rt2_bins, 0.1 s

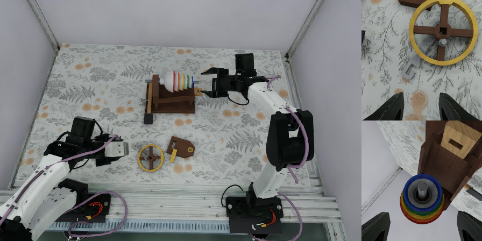R 426 -122 174, 41 74 -54, -79 -1 -62, 61. L 171 173 93, 31 -60 -74, -95 -15 -28, 33. Camera -188 -18 956, 49 -2 -87, 1 -100 3

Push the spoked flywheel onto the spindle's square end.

0 128 128 128 128 128 128 84 129 128 128 129 127 129 166
